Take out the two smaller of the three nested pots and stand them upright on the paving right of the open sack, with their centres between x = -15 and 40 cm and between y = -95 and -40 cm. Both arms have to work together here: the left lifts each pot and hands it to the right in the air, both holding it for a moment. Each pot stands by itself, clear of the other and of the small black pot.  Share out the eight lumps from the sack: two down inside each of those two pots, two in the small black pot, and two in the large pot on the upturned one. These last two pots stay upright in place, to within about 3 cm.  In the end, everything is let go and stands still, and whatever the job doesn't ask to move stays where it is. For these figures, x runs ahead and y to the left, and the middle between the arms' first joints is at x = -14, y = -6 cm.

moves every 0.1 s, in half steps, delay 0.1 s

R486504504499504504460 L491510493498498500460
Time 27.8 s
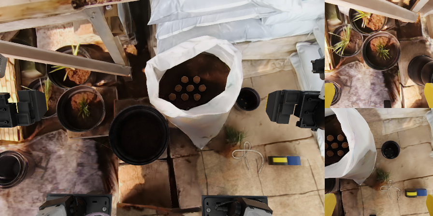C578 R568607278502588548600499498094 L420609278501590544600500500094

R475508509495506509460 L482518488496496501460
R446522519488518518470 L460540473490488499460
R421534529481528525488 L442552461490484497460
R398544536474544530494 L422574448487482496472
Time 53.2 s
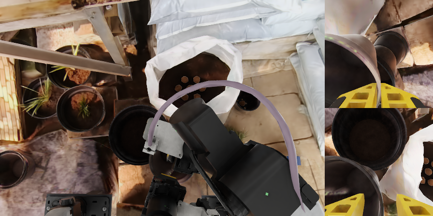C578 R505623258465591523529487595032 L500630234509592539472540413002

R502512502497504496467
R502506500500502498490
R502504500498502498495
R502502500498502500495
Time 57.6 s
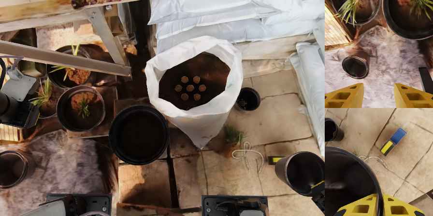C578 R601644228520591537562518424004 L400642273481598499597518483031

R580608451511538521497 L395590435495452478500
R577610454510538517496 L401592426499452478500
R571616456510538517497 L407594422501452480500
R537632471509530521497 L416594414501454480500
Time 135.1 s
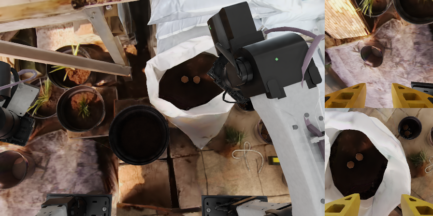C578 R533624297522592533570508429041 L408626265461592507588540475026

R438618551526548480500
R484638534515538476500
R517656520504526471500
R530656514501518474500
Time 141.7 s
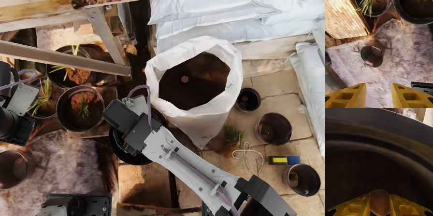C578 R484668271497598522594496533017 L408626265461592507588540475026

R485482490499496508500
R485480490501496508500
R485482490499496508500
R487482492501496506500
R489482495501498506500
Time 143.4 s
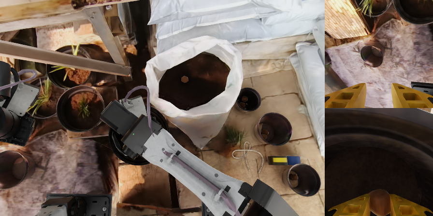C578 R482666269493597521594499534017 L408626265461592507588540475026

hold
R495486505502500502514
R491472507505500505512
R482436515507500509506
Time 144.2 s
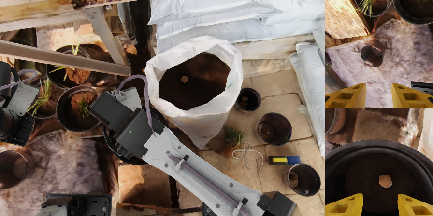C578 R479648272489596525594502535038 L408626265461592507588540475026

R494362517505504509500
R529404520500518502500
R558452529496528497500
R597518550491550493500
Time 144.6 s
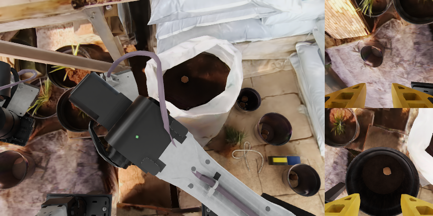C578 R482622273485595528595505531041 L408626265461592507588540475026

R618544571496566499500
R628566586505576505500
R629574594511578511500
R627590594514574514500
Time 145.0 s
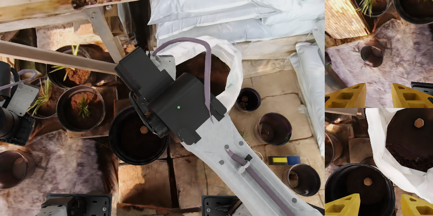C578 R497627285490594534600510502041 L408626265461592507588540475026

R625602590512570515500
R609614578510560515500
R592618569508550515500
R560632544503534510500
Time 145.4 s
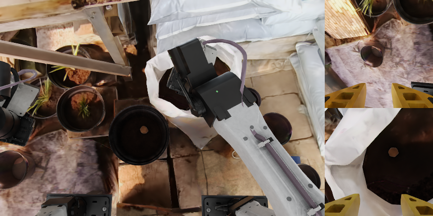C578 R516642304493586550591526468041 L408626265461592507588540475026

R536644526497522506500
R514642516492512503500
R508638513492508501500
R505620509492506499500
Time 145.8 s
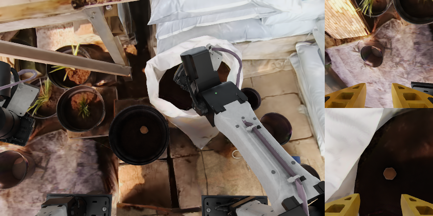C578 R518656312492581557587534464041 L408626265461592507588540475026

R509606505492506499500
R510594503490506499500
R510590499490506497500
R512588496488504498500
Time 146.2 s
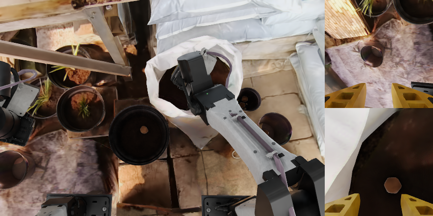C578 R516664315491580560586536465041 L408626265461592507588540475026

R511588492488504498500
R509586495488504498500
R507580495488504498500
R509568493490504497496
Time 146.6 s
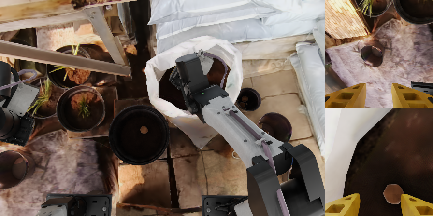C578 R515670317491580560586536465041 L408626265461592507588540475026

R509554493492504499500
R511546490492504499492
R512546486492504499494
R512548486492504497500
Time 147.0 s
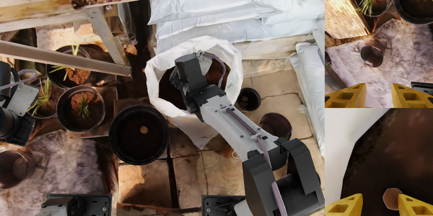C578 R515671318491579560586537464033 L408626265461592507588540475026

R512548486490504497500
R512548486490504497500
R512546486490504497500
R512544486490502497500
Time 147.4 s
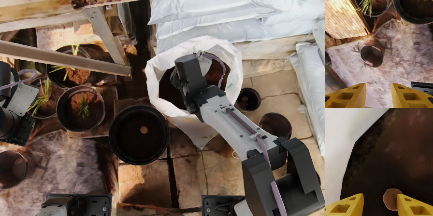C578 R515672317491579560586537464033 L408626265461592507588540475026

R511534489492502497500
R511530489492502497500
R509528489492502497500
R505520489494500499500
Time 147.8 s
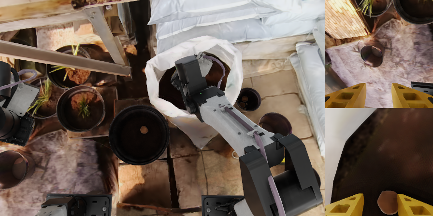C578 R517676317494581558586535462033 L408626265461592507588540475026

R500500500500500500500
hold
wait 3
R500498500500500500478
R500498500500500500478
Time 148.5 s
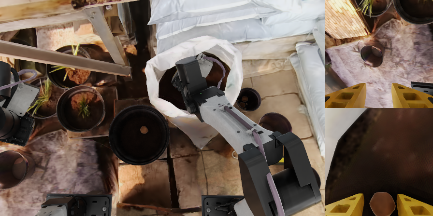C578 R517676317494581558586534462027 L408626265461592507588540475026

R498480502502500502490
R499466504504500501494
R499428504509500505494
R499386508515500506494
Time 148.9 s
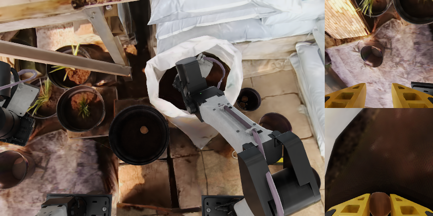C578 R517676316494582557586533461018 L408626265461592507588540475026

R491332507519498510504
R482284515528496512500
R448264505528488510500
R421274482521478507500
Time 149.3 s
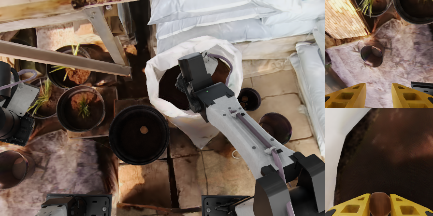C578 R518662312494584554586531460018 L408626265461592507588540475026

R395306455512472500500
R387328440508468497500
R387346426503468494500
R391362420503468492500
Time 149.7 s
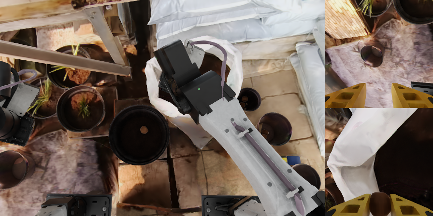C578 R503639301489588547593525474018 L408626265461592507588540475026

R393400405496466488500
R395430395492466485500
R413460388489468481500
R423480389489470479500
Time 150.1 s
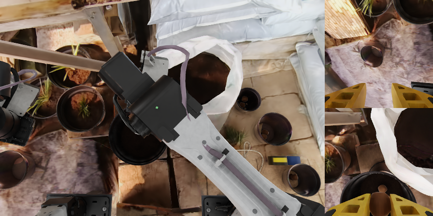C578 R484629279492595531599509496018 L408626265461592507588540475026

R459514403489476477500
R483540419489482479500
R511570444491490481500
R523594461494494483500
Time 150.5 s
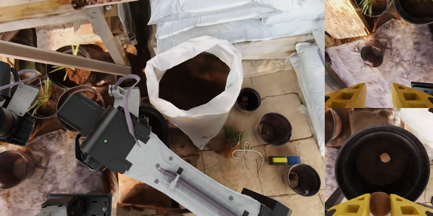C578 R480639263505598519599493508018 L408626265461592507588540475026

R508582485502498498500
R492558497509498509500
R482530504512498515500
R482516504512498515500
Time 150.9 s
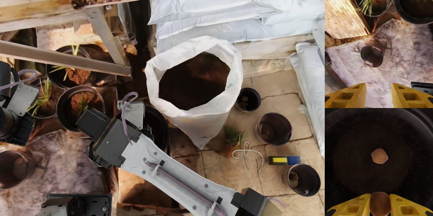C578 R481658262508598517599490509018 L408626265461592507588540475026

R484508504510498513500
R488510502510498511500
R482504504510498513500
R477500509512498515500
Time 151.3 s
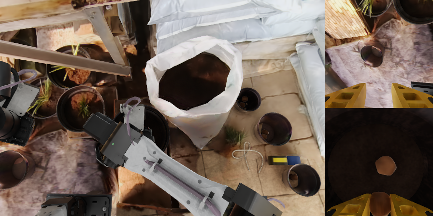C578 R480664262506598518599493509018 L408626265461592507588540475026

R479486509510498513500
R486480504507498509500
R488476502507498507500
R488474502507498507500
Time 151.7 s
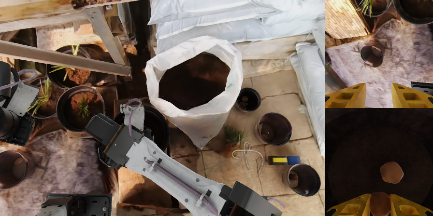C578 R479667263503598520600495508018 L408626265461592507588540475026

R486474504507498507500
R486472504507498509500
R486474504507498507500
R490474503507498507500
R493476505507500505500
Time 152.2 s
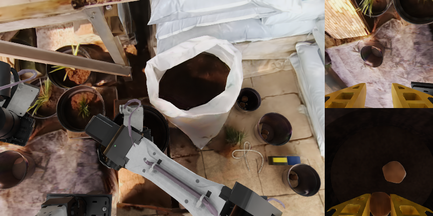C578 R478666262502598520599496509018 L408626265461592507588540475026

R495480507505500505500
R497488506
R497494504
R497496504
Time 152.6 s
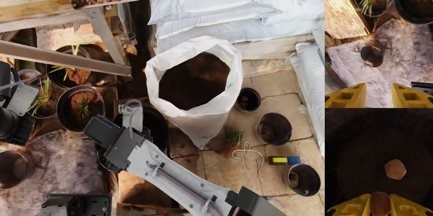C578 R478664263500597522600498509018 L408626265461592507588540475026

R497496504
R497496504
R496496503
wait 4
R497486504502500502514
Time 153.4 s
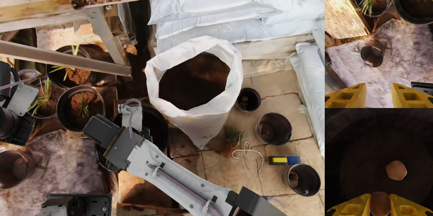C578 R478664263500597523600498509018 L408626265461592507588540475026

R491474505503500504511
R483438510505500507506
R479410511505500509500
R492392503505500509515
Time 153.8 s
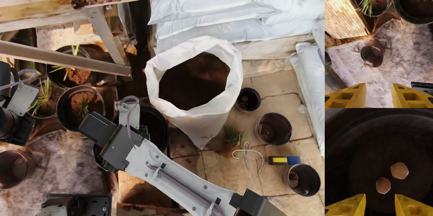C578 R475656265496597525600501509029 L408626265461592507588540475026

R511388490505500505515
R531398476500500502508
R538406471
R542434466495500493500
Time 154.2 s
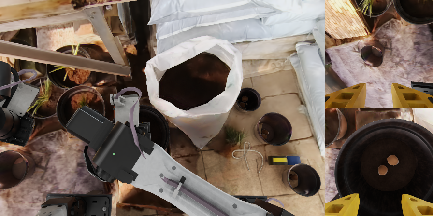C578 R478639263494596526600503509043 L408626265461592507588540475026

R544460466492500487500
R527488476492500489500
R511502489495500493500
R503504494
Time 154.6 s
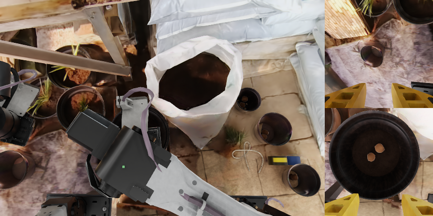C578 R484630259498597524600499509043 L408626265461592507588540475026

R501506494
R503510494
R503510494
R501508494
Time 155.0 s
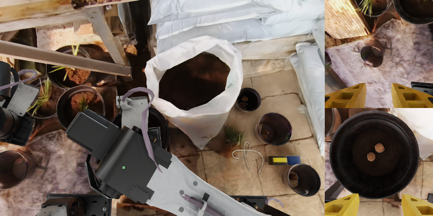C578 R484630259498597524600499510043 L408626265461592507588540475026

R501508496
R500508498
R500508500
R500508500
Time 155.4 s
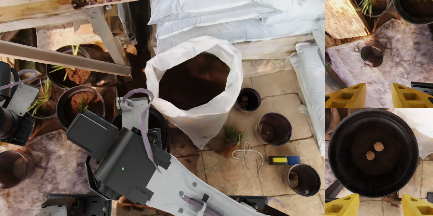C578 R484630258499597523600499509043 L408626265461592507588540475026

R500508500
R500508500
R500508500
R500506500
R500506500
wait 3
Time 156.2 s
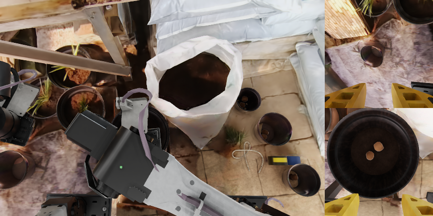C578 R484631259500597523600498509043 L408626265461592507588540475026

hold
hold
hold
hold
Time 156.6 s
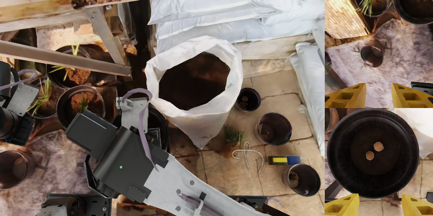C578 R484631259500597523600498509043 L408626265461592507588540475026

done
